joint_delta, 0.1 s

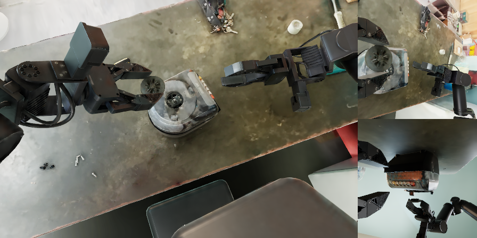R joints -29 -60 29 -78 57 -73 -29, 407 -182 88, 21 98 -4, -1 4 100, 53. L joints -70 55 -46 -126 68 62 -33, 402 23 180, 10 -76 -64, -99 -13 0, 57. Camera 167 39 653, 28 -10 -96, -33 -95 0

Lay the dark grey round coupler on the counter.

R500500500500500500500499 L509553485578361409321489
